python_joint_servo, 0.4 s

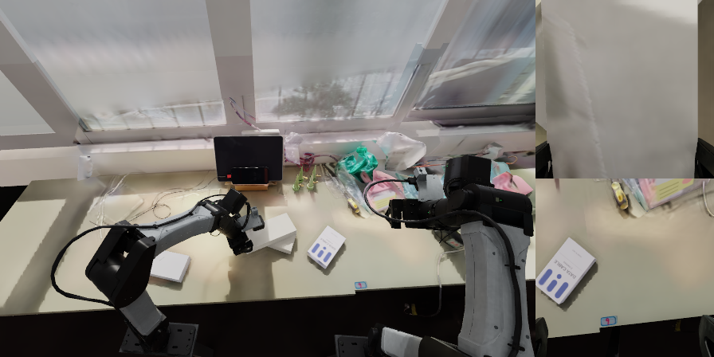R joints -14 76 98 -84 -7 -13, 270 -354 317, 47 2 -88, 2 -100 -1, 98. L joints -30 100 64 -37 13 30, 302 92 67, 14 -33 -93, -89 -46 3, 85. Camera -63 -13 836, 65 4 -76, 6 -100 0
right.servo_j([-0.241, 1.329, 1.705, -1.472, -0.124, -0.228])
right.gripper.move(0.098)
left.servo_j([-0.525, 1.753, 1.125, -0.647, 0.222, 0.531])
left.gripper.move(0.085)

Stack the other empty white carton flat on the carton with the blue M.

left.servo_j([-0.527, 1.724, 1.141, -0.647, 0.224, 0.528])
left.gripper.move(0.083)
